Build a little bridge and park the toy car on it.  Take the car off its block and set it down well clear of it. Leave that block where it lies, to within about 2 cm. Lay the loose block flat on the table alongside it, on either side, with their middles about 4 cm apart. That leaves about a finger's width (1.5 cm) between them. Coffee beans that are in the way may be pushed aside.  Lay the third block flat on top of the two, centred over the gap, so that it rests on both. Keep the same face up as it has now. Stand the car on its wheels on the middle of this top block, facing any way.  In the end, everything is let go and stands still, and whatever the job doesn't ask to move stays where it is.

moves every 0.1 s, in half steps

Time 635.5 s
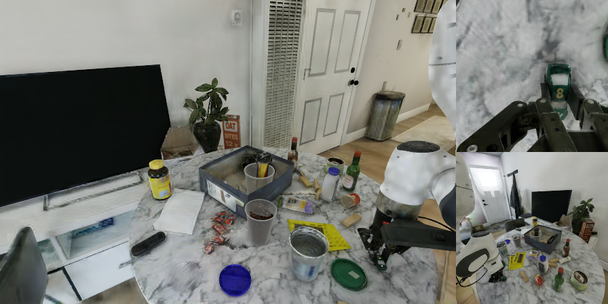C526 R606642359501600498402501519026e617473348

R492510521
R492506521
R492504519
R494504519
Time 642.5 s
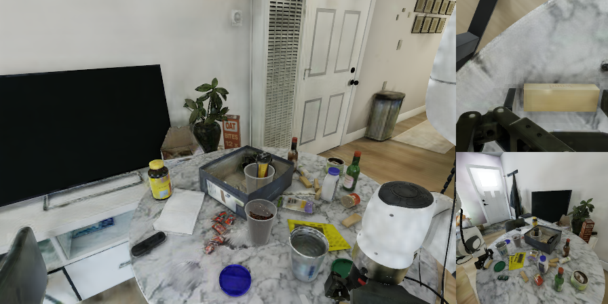C526 R573645325500600500404500528089e599477320

hold
R500498500500500500460
R500498500498500500460
R500498500498500500460
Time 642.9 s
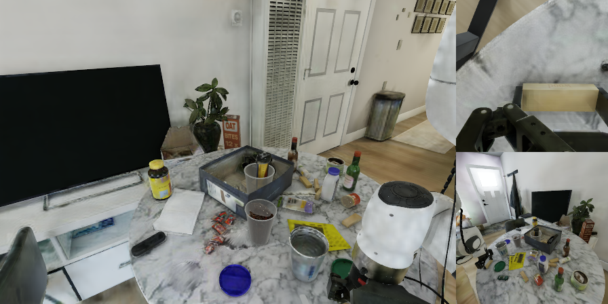C526 R573645325500600500404500528075e599477320

R500498500498500500460
R500498500500500500460
R500498500500500500460
R500498500500500500460
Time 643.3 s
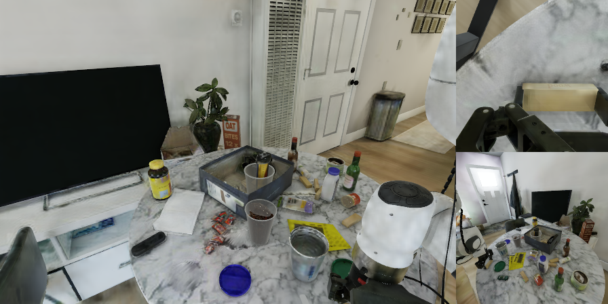C526 R573645325500600500404500528074e600476321

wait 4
R500486500
R500474500
R504448502500496500490
R509424505500494498490
R533412527500486498490
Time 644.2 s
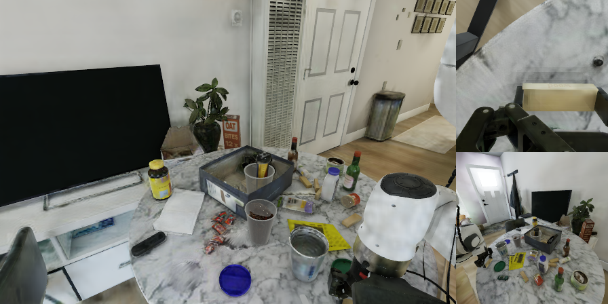C526 R573640326499600500404499527074e605472322

R553406549500478498490
R585420580502468498490
R609436601502460498490
R608454607502458498490
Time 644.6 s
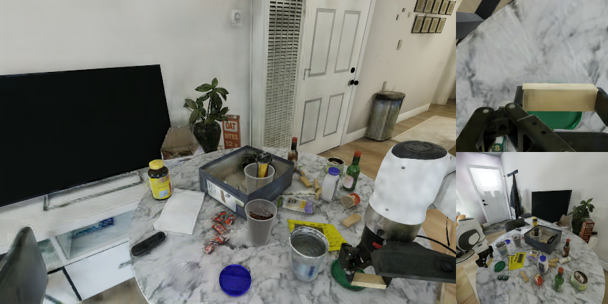C526 R583630337499600499401499512074e620463328

R600466606502458498490
R575474599502460498490
R556478589502462498490
R537480587502462498490
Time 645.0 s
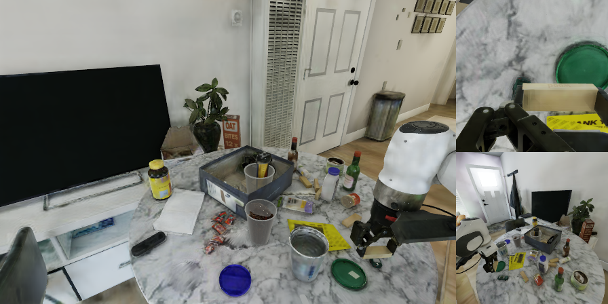C526 R595626352499600500400499492074e631460334

R529482587500462498490
R521482600500462498490
R512482613502462498490
R508486634502458498490
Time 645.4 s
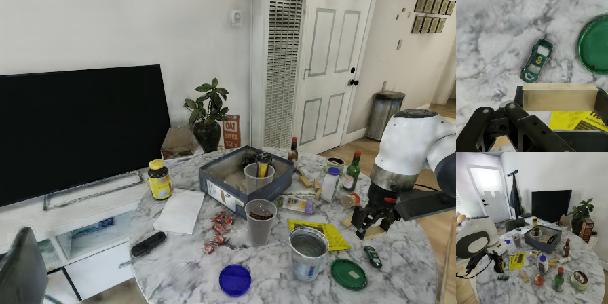C526 R600624367499600500404499473074e638459337

R505488646500456498490
R509498646498460498490
R511510642496464498490
R512524617496472500490
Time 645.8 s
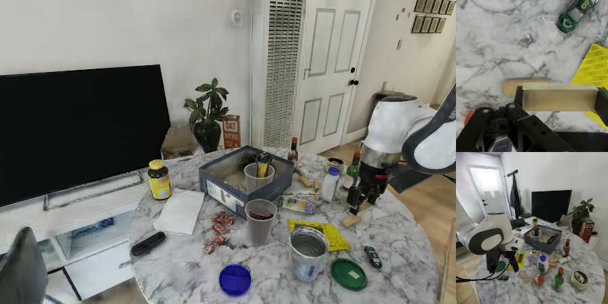C526 R604621388500600502411501454074e642460341

R510532597494478501490
R505534568494486501490
R503532552494492499490
R497526532496496498490e505526548
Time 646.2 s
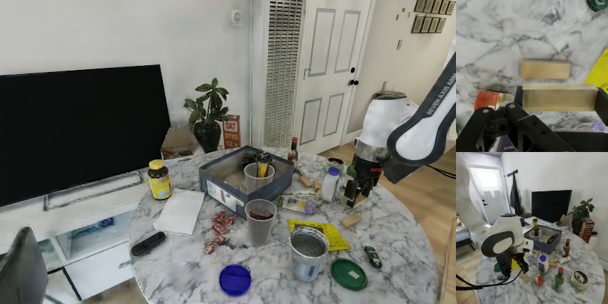C526 R607623398499600501414500448074e644463348

R494520521e504520536
R494516515
R489514509
R487512507
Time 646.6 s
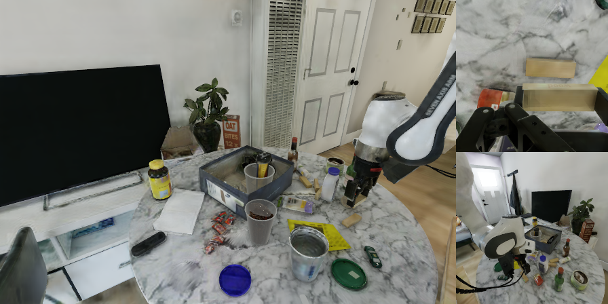C526 R607624399499600501415500447074e645464351

R486512505
R488510505
R492508505
R496506502
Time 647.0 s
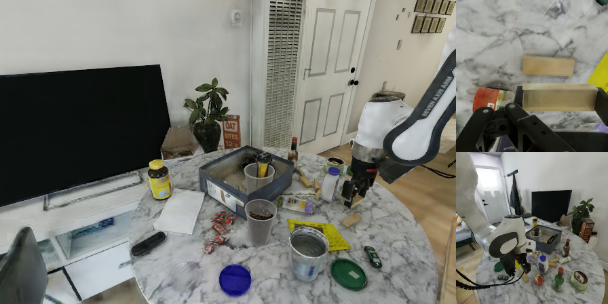C526 R606625400500600500415500447074e644465352

hold
hold
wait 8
R507504493
R513512487
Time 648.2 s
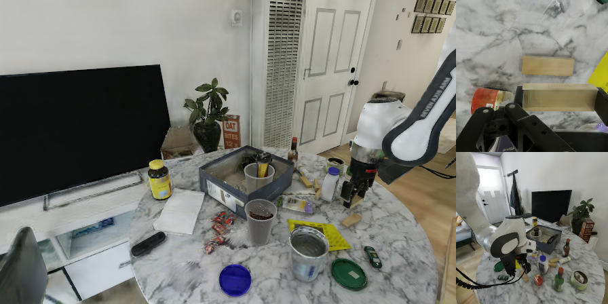C526 R606626400500600500415500447074e644466353

R521530472
R528544461500504500490
R525554453
R523560451500506504490
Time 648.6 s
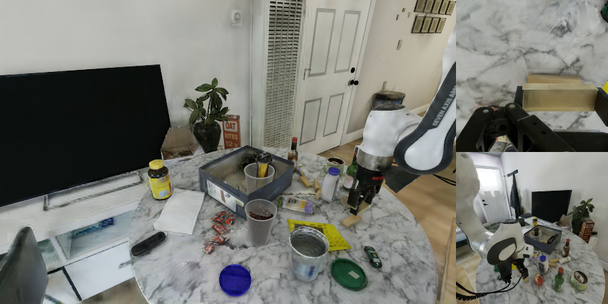C526 R611631395502600500415502448074e643467355

R516560460500504504490
R513560466500504504490
R506556477
R503554486
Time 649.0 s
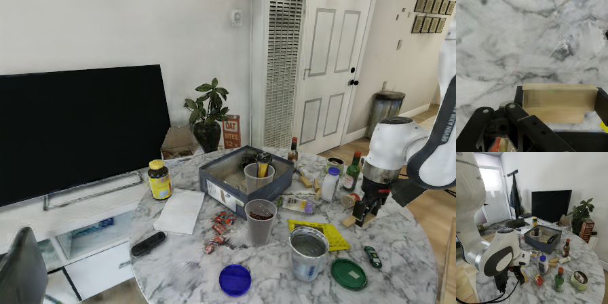C526 R613638390502600499414501450074e638471359

R499548492
R498544498
R496538504
R495532509
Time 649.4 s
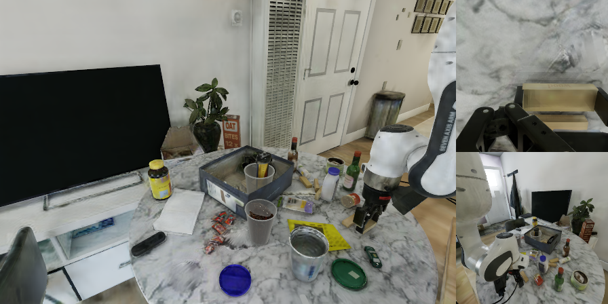C526 R614642388501600499414501450074e633475362

R495526509
R495518509
R497514508
R497512506
